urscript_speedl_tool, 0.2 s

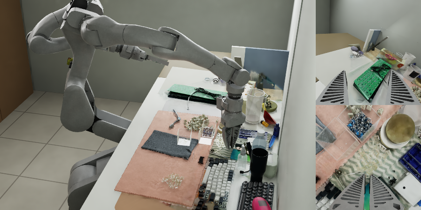R 311 1055 1586, 0 100 0, 87 0 48, 12. L 31 906 2147, 92 39 9, 23 -32 -92, 119. Base. Camera 1071, 0 48 88, 100 0 0

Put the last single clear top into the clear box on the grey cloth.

speedl(in_tool([-0.016, -0.007, -0.079, 0.02, -0.01, 0.01]), a=5) # right
rq_move(235) # right
speedl(in_tool([0.000, 0.000, 0.000, 0.00, 0.00, 0.00]), a=5) # left
rq_move(2) # left
set_base([0.000, 0.000, 0.00])
